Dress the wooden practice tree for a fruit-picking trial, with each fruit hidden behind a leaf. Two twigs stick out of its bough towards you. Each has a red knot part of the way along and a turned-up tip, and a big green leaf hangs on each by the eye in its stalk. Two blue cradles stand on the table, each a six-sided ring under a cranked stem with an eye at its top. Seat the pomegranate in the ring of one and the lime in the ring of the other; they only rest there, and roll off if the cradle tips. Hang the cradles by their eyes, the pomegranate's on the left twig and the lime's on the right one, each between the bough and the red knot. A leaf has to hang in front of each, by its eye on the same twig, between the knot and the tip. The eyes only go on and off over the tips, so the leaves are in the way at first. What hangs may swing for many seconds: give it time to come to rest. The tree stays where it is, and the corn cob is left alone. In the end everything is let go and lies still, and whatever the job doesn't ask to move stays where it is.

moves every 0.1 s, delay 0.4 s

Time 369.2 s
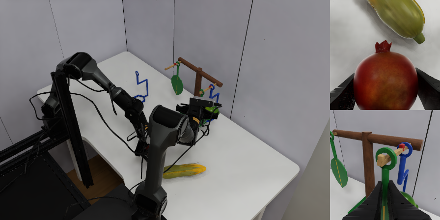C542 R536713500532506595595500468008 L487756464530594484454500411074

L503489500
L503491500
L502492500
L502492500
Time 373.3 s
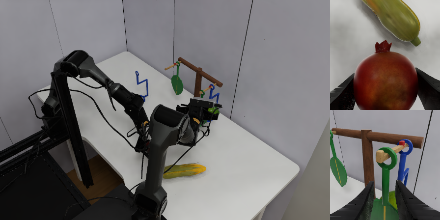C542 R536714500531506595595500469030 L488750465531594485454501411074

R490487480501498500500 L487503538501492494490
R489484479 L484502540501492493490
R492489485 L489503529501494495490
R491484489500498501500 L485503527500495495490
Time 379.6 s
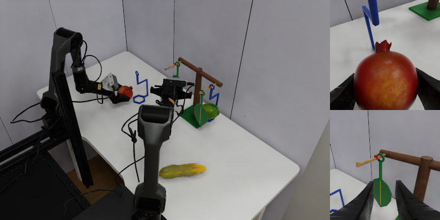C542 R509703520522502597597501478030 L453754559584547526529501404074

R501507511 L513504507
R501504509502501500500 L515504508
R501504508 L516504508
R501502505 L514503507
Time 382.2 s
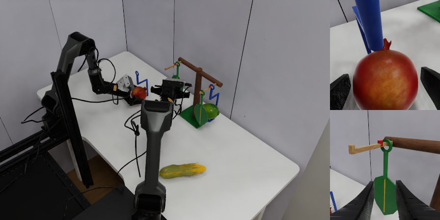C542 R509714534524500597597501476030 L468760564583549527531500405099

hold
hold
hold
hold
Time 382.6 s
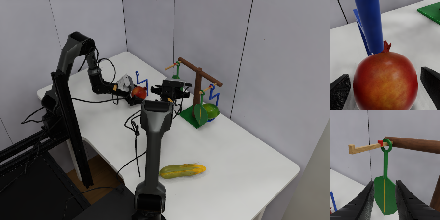C542 R509714534524500597597501476030 L469760564584548527530500405099

hold
R503500504 L493499498
R505500509 L486497497
R508502519 L473493493
R510507527 L465488489
R508510521497500500500 L473489491
R508510519496500500500 L476483493502505499490
R507508519497500500500 L477477494502508498490
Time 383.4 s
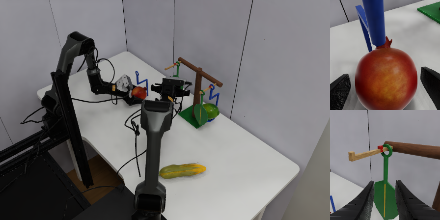C542 R509711536524498597597501476030 L466760564583548527531499405099

R506508515 L482480495502507499494
R506507512 L488481497501511500480
R507507511497500500500 L492481501501513500480
R507507509497500500500 L494484503501511501490
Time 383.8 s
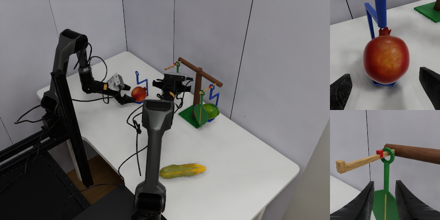C542 R511712543524497597597502476030 L457756562584547526530499405093

R507507508497500500500 L496484505501511500480
R505507506 L497485506501510500480
R504508506 L497485507502509500489
R504507505 L498487505502508500500
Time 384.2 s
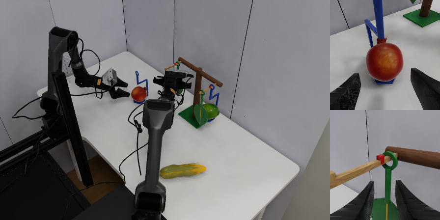C542 R512711547524497597597502476030 L453749561588545516518499402071

R504508503 L499490504502505499500
R504508502 L499490504501505499488
R504508501 L499489504502505499488
R504508500 L499488505502505499493
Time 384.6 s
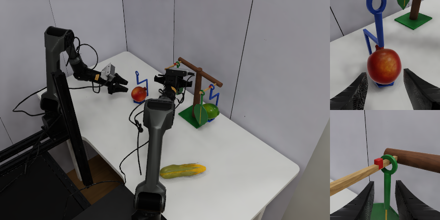C542 R512711550524498597597502476030 L452745563590544506507499400051

R504508500 L499487505502505499500
R503508500 L499489505502504499500
R503507500 L500492504
R501504500 L500495503
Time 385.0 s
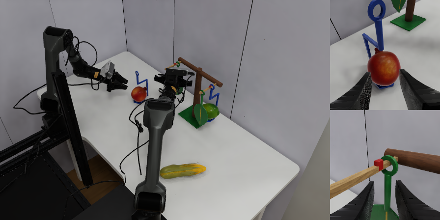C542 R512711550524498597597502476030 L452743563590543500501499400040

L500496503
L500496503
L500496503
L500496503
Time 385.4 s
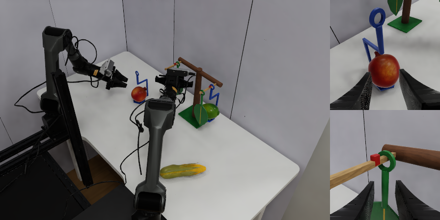C542 R513713550524500597597501476030 L452741564590543497497499400039

L500497502
hold
R500500500500500500470
R500500500500500500470
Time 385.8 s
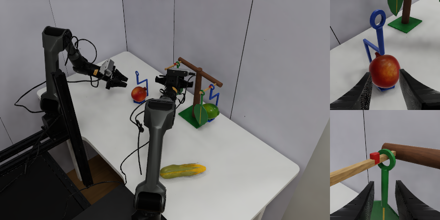C542 R513713550524500597597501476030 L452740564590543497497500400039

R500500500500500500484
R500500500500500500493
R500500500500500500493
R500500500500500500493
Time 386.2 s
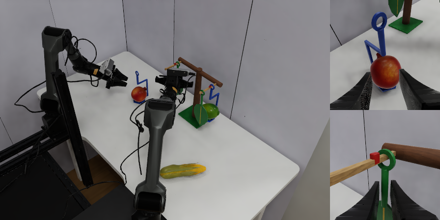C542 R513713550524500597597501476012 L452739564591542497497501400039

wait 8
R499497500 L506500499499500498500
R498495500 L513500499499500496500
R497494499 L521500499500500494500
R497494499 L526501498500501492500
R497493498 L525502498500501493500
R497493498 L516502499500500495500
R496493498 L514502499499500496495
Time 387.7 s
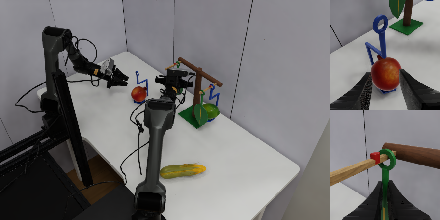C542 R513713550524500597597501476008 L454739565591541498497500400039

R495494498 L513503499499500497495
R495494497 L513503499500501497500
R495494497 L512503499500500497500
R495493497 L511503499
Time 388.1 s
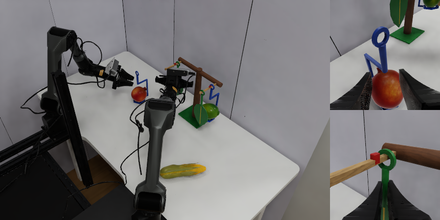C542 R513713550524501597597500476008 L460738564594535497497500400038

R495493497 L511503498500500497500
R495493497 L511503499
R496493497 L509503499
R496493498 L506503499
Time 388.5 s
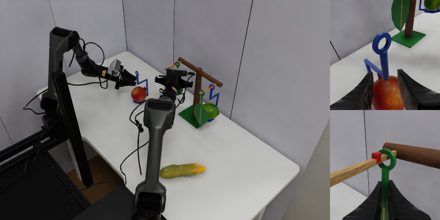C542 R513713550524501597597500476008 L463738564595532497497500400035

R496493498 L504504499
R496493498 L503504499
R497494499 L503504498
R499495499 L502503498
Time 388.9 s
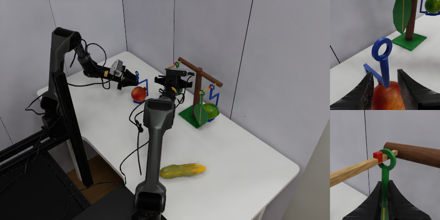C542 R513713549524502597597500476008 L466738564595530498497501400035

R500496500 L501502499
R500498500
hold
L500500500499500499466
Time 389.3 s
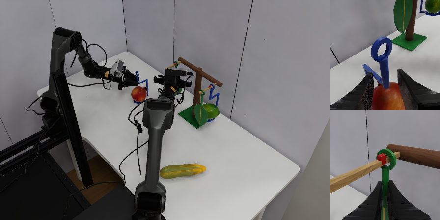C542 R512712549524501597597501476008 L467739564595530497497500400035

L500500500499500500466
L500500500500500500481
L500500500500500500492
L500500500500500500492
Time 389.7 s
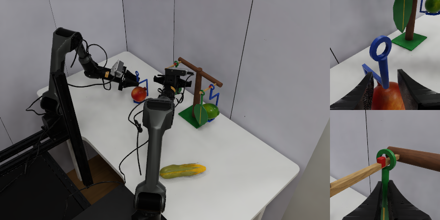C542 R512711549524500597597501476008 L467739564595530497497500400027

L500500500500500500492
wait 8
R499500498 L499494501
R498499497 L499488501
R497499496 L499481501
R497500496 L499477501
R497501496 L499477501
R497501496 L499480501
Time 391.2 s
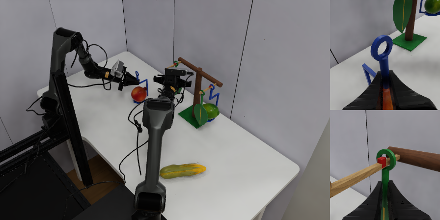C542 R511711549524500597597501476008 L467739564596529497497500400009

R498500497 L499484501
R498500498 L499488502
R499501498 L499489502
R498501497 L499489502
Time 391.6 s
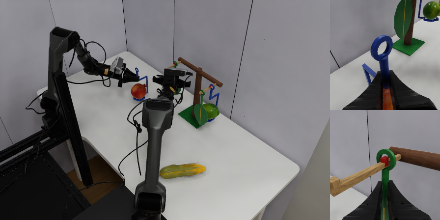C542 R510711548524500597597501476008 L467733564596529497496500400009

R498501497 L499487502
R498501497 L499487502
R499500498 L499489502
L499492502
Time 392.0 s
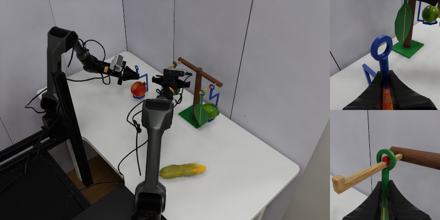C542 R510711548524500597597501476008 L467731564596529496496499400009

L498495502
L498495502
L499495502
L499496502
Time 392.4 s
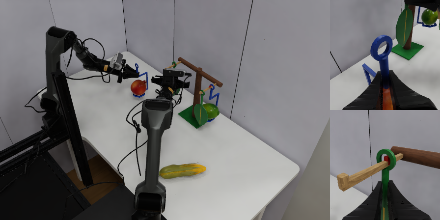C542 R509711547524500597597501476008 L467728564596529496496499400009

L499498502
hold
hold
hold
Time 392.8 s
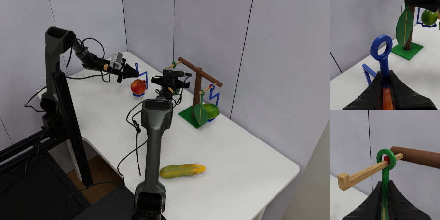C542 R509711547524500597597501476008 L467727564596529496496500400009

hold
R497501497
R493502495
R490502492
R488501490
R487500489
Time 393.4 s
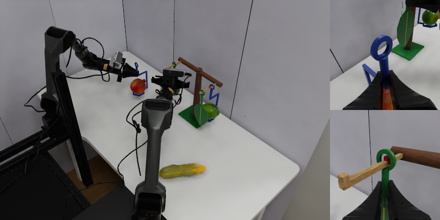C542 R509711547524500597597501476008 L467727564596529497497500400009

R487499489
R491499493
R493499494
R494499494
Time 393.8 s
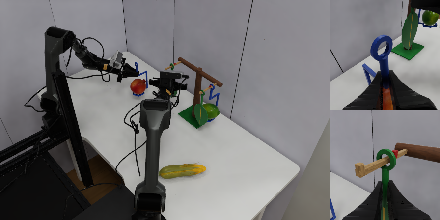C542 R506712544524501597597501476008 L467727564596529497497500400009

R495500495
R495500496
R495500496
R494500495
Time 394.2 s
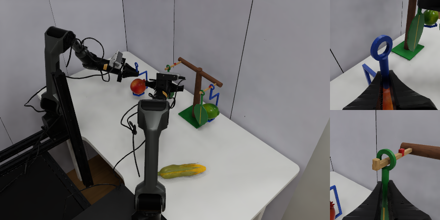C542 R503712541524500597597501476008 L467727564596529497497500400009

R494500495
R495500496
R496501497
R498501498
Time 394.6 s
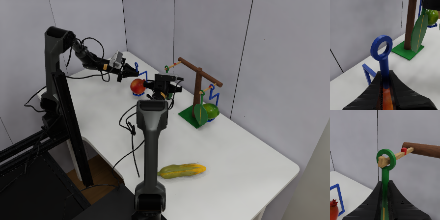C542 R501711540524500597597501476008 L467727564596529497497500400009

hold
hold
hold
R496500496
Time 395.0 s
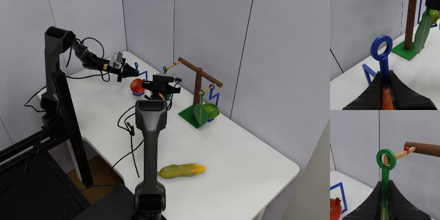C542 R499711539524500597597501476008 L467727564596529497497500400009

R492500493
R485499484
R480497478
R493492471 L504498495
R509488468 L508497491
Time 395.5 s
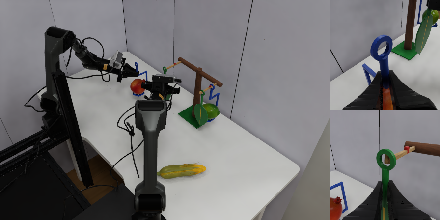C542 R498712538524500597597501476008 L467727564596529497497500400009

R516488474 L509497490500501500492
R522487475500501501493 L516495480499502500492
R524487474 L522494472499503500492
R521490477 L522494472
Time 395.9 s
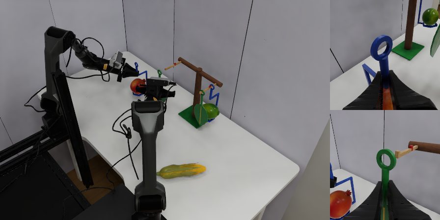C542 R494710530523500597597500477008 L467726564596529497497501400009

R521492476 L523493471498502500492
R521493475 L524493470497502500492
R520494476 L523493471497502500492
R520493477 L524493469
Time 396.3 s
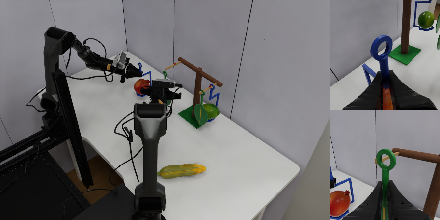C542 R500704521525499597597500475008 L473724558596529495494503400009

R520493477 L526492469498502501492
R518494479497499500493 L524492471
R513497485 L522492474499502500492
R508501490 L519491479
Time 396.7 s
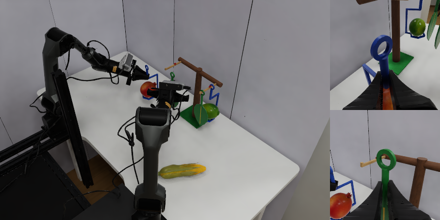C542 R507700512525499597597500475008 L481721549595529491490502400009

R506503494 L517492483
R505504496 L514493486499500499492
R505504497 L512494489
R504504497 L510495491499501500492
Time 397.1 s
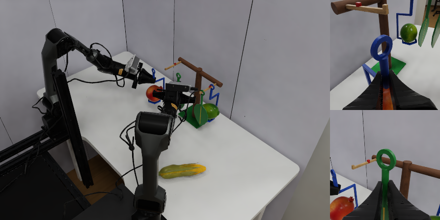C542 R512696506525499597597500475008 L488719540595530488487501401009

R503504498 L508495492
R503505499 L508495492
R503505500 L507497491
R502505500 L507496491
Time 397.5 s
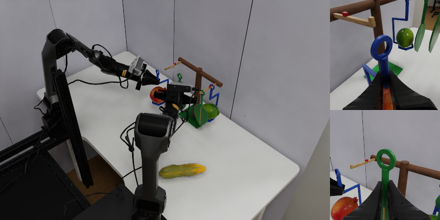C542 R513696504524499597597499476008 L492717536595529488487501401009

R502505500 L506496493
R502504500 L505496495
R501503500 L503497497
R500502500 L502498498
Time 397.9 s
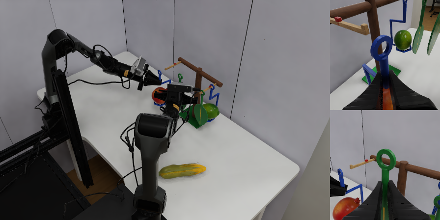C542 R514696504524499597597500476008 L494716534595530487486501401009

L502498498
L502498498
L502498498
L501498499
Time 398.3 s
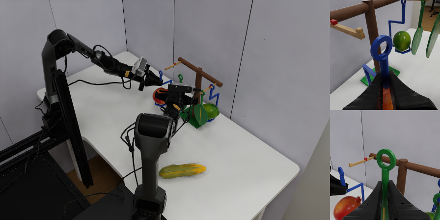C542 R514696504524501597597500476008 L495716533595530487486501401009

hold
hold
hold
hold
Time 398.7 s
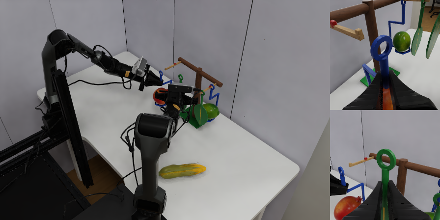C542 R514697504524501597597500476008 L496716532595530487486501401009

L502498503
L503497506
L503498506
L502500506
L502502507
L503503508
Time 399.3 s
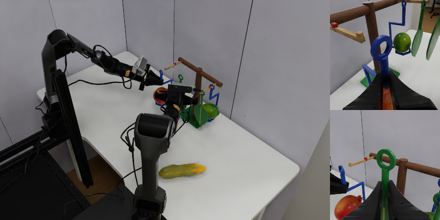C542 R514697504524501597597500476008 L496715533595529487486500401009

L503505508
L503507507
L502509506
L502509506
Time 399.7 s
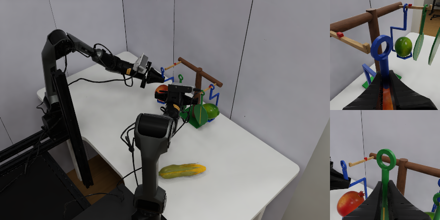C542 R514697504524501597597500476008 L498712534595527487486501401009

L501509505
L500509504
L499510503
L499510503
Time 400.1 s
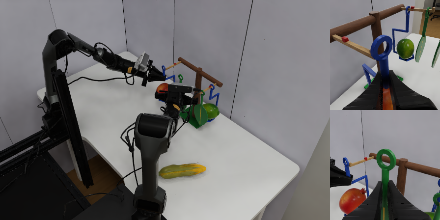C542 R514697504524501597597500476008 L499711535595527487486501401009

L499508503
L500505501
L500502500
hold
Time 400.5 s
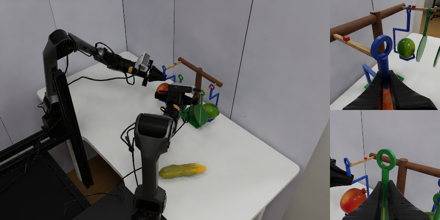C542 R514697504524501597597500476008 L499712536595528487486501401009

hold
hold
hold
L501500500
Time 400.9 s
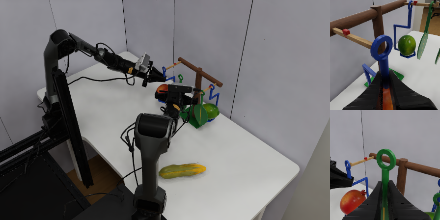C542 R514697504524501597597500476008 L499714536595529487486500401009

L502500501
L503500502
L504500503
L504500503
L503500503
L502500503
L501500502
L501499502
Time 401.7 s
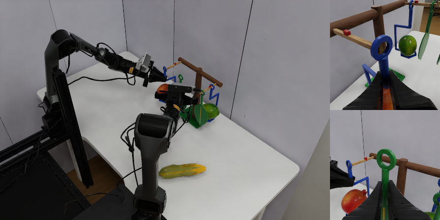C542 R514697504524501597597500476008 L500714537595529487486501401009

hold
hold
hold
hold
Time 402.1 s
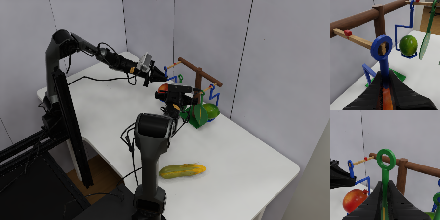C542 R514697504524501597597500476008 L501714537595529486486501401009

hold
hold
L503501502501499500492
L505500504
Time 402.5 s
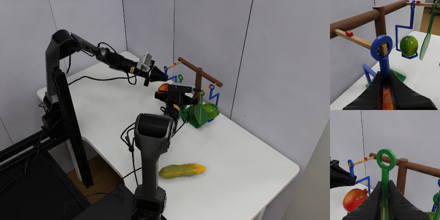C542 R514697504524501597597500476008 L501714537595529487486501401009

L508500507
L510499508
L512499509
L512499510
L512500510
L510500509
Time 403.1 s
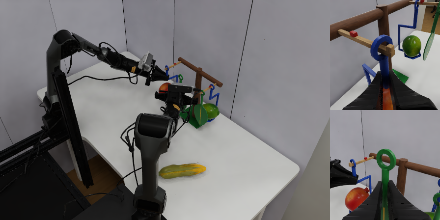C542 R514697504524501597597500476008 L503714539595529488487501401009

L507500506
L506500505
L506499504
L504499503
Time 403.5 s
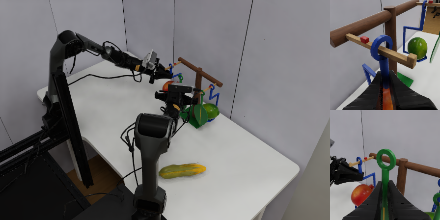C542 R514697504524501597597500476008 L507714542595529488487501401009

L504499504
L505499504
L505500505
L504500504
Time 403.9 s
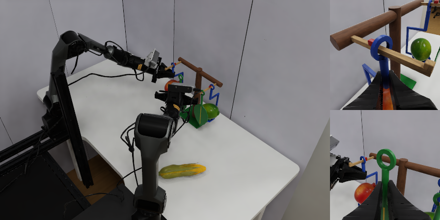C542 R514697504524501597597500476008 L509714544595529488487501401009

L502500503
hold
hold
hold
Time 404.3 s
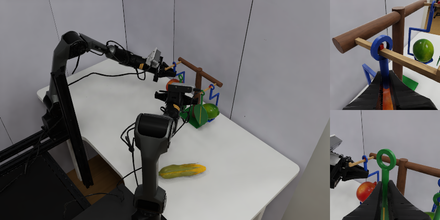C542 R514697504524501597597500476008 L510714545595529488487501401009

hold
L502499501
L503499502
L505499504
L506500505
L505500504
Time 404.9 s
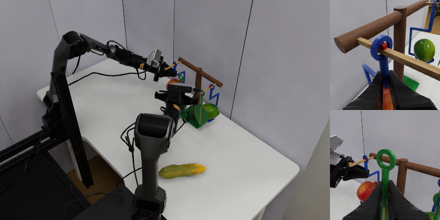C542 R514697504524501597597500476008 L511714546595529488487501401009

L504501504
L504503504
L503505503
L502506502
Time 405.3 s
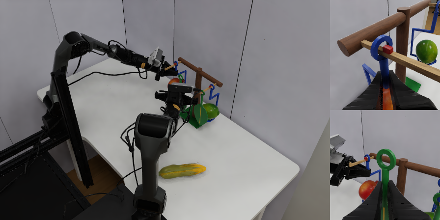C542 R514697504524501597597500476008 L512714547595529488487501401009

L501505501
L501502501
hold
hold
